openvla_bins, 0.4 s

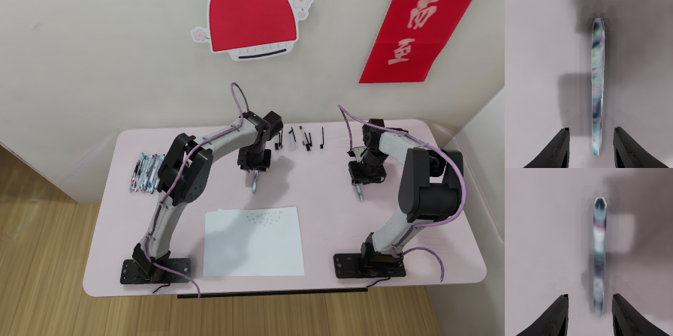R 355 47 987, 1 52 86, 99 -10 5, 30. L 6 7 1005, 0 49 87, 99 11 -5, 30. Camera 934, -1 -48 -88

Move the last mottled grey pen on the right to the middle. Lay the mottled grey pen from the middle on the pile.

129 130 131 128 128 128 85 128 129 130 128 128 128 86
